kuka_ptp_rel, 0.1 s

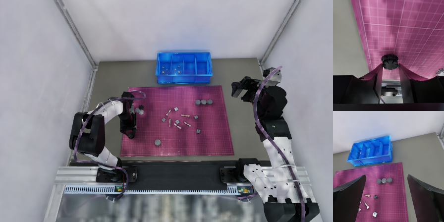R joints 0 45 51 -16 -3 16, 311 -282 323, 98 7 -17, 2 -96 -28, 84. L joints -11 93 52 -51 0 -18, 219 255 30, -2 1 -100, 11 -99 -1, 30. Camera -156 14 957, 48 4 -88, 1 -100 -4

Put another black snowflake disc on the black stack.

L: PTP_REL {A1 0.11, A2 0.01, A3 0.04, A4 -0.10, A5 0.02, A6 0.20}
L: GRIP(23.5)
